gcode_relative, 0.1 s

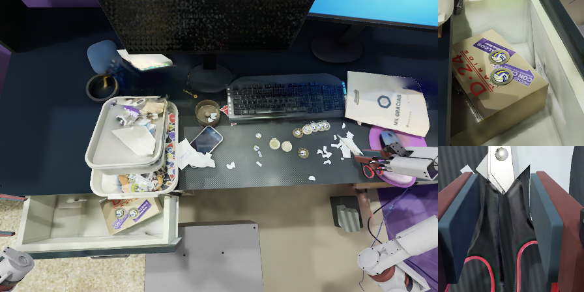R 468 -548 57, 31 23 -92, 58 -81 -1, 26. L 327 449 118, -16 -91 -39, -98 17 -1, 78. Camera 347 -52 704, 25 -4 -97, -4 -100 3

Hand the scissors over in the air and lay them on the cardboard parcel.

T1 G91 G1 X0.5 Y0.6 Z-0.3 A0.0 B0.0 C0.0 S8.8
T2 G91 G1 X0.0 Y0.0 Z0.0 A0.0 B0.0 C0.0 S77.5
